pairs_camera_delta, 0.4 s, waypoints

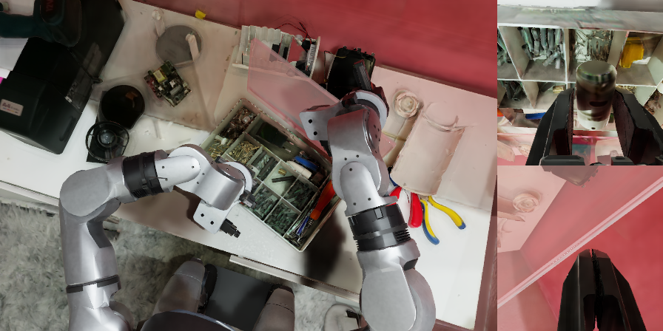R 186 -116 594, 35 -50 79, -42 -84 -34, 0. L -10 30 702, 20 0 98, -81 -57 17, 26. Camera 760, 0 -25 -97

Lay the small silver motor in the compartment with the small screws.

R: position x=+0 y=+0 z=+0 | L: position x=+1 y=+2 z=+1 rotation rx=+1.5 ry=-0.3 rz=+3.3 grip=-26
